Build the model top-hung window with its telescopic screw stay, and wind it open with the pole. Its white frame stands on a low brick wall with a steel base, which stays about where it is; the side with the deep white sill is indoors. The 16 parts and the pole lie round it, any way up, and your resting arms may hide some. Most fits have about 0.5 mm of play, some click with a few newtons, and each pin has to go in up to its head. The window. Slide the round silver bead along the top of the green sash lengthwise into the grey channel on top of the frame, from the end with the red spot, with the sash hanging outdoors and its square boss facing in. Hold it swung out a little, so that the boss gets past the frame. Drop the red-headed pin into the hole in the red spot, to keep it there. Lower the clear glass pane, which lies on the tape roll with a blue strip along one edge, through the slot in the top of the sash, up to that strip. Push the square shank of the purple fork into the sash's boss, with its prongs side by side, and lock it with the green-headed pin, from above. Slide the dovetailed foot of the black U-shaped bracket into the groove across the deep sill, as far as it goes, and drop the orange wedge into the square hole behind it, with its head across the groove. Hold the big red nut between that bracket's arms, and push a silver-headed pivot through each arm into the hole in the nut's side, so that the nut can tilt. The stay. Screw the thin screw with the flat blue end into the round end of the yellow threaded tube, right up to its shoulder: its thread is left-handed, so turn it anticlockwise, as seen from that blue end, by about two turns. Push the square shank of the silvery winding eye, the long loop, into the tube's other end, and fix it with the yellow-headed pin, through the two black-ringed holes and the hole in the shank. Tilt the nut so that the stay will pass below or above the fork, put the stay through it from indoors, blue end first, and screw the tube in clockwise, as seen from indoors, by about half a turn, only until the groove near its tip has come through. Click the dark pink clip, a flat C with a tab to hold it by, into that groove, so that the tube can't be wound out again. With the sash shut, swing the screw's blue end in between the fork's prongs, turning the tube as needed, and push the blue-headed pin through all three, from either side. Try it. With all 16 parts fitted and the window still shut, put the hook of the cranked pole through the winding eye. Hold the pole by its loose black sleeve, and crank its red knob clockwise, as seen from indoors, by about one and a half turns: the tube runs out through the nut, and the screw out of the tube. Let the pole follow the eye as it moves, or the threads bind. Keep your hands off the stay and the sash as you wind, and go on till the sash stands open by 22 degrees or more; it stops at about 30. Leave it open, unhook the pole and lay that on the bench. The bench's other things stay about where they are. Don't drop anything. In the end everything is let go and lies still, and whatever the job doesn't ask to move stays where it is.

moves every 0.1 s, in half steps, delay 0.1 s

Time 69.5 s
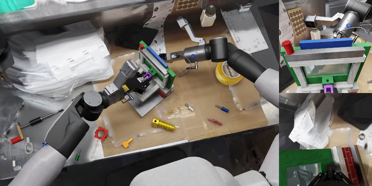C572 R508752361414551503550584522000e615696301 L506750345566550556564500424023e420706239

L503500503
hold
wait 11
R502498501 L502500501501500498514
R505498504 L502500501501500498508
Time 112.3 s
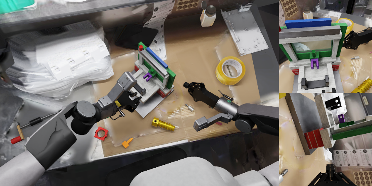C572 R541761343422521559504408538000e638686278 L496750326559567546564497423016e407686234

L399510496505480498500
L405504496501484509500
L441488480507498498527e488488442
L467478464514508486527e490490432
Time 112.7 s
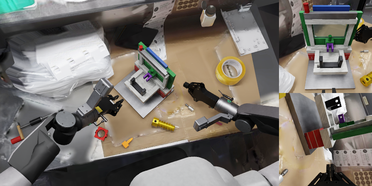C572 R541761343422521559504408538000e638686278 L480752323556564553570498429020e404684222

L495492451518512475518
L514500452521514467500
L523516447522512464500
L523522447524510464500
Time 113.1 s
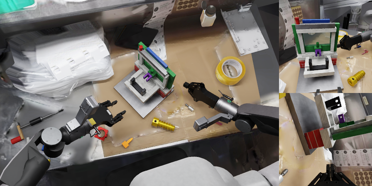C572 R541761343422521559504408538000e638686278 L482748313573543554561495421042e403685212

L528534433523504468500
L532538429524496471500
L520554414517488483500
L507566404510484495500
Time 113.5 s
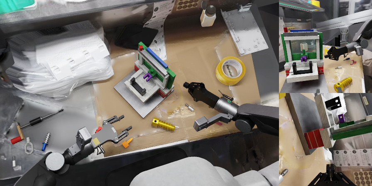C572 R541761343422521559504408538000e638686278 L489753300580516558559497419042e405691208

L479570409500484506500
L459572418491486514500e502488449
L445558442488490515500e499482459
L443544459489494511500
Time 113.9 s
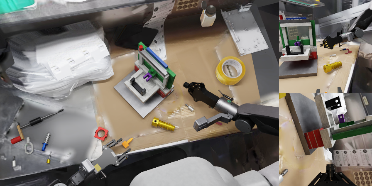C572 R541761343422521559504408538000e638686278 L485767282574520564565499424042e406692200

L454528480495496509500
L466520489498496506500
L479508498
L487504501
